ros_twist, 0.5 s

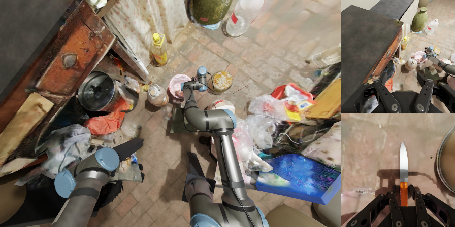R 807 -197 11, 5 -1 -100, -27 -96 0, 44. L 379 368 928, 48 0 -88, -2 -100 -1, 88. Camera 390 -126 1097, 2 13 -99, 22 -97 -12

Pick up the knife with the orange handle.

right_twist: {linear: {x: 0.003, y: 0.004, z: 0.005}, angular: {x: 0.00, y: 0.00, z: 0.00}}
right_gripper: {position: 0.044}
left_twist: {linear: {x: 0.000, y: 0.000, z: 0.000}, angular: {x: 0.00, y: 0.00, z: 0.00}}
left_gripper: {position: 0.088}
